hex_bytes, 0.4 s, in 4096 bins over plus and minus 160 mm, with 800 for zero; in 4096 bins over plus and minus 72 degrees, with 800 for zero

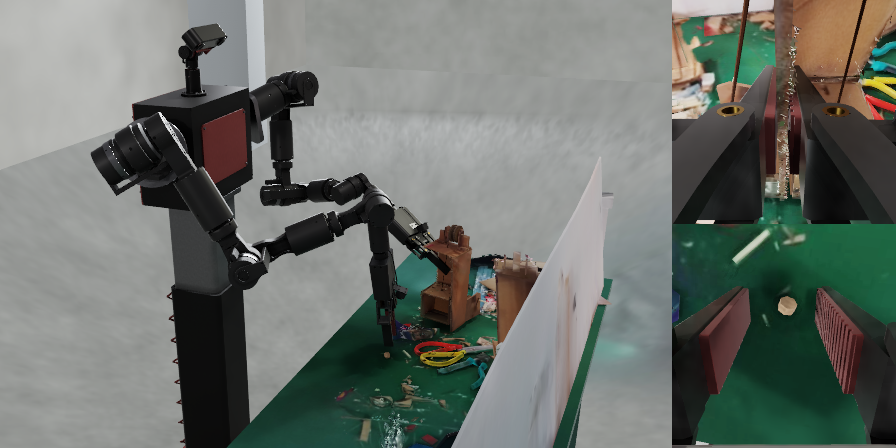R 134 884 1611, 13 99 3, -22 6 -97, 40. L 300 798 1834, 63 50 -59, -67 -4 -74, 4. Camera 948, 0 34 94, 100 0 0

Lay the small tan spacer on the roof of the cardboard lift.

7F87F88227E27E18B58187BE80D82A8118057F2FBA
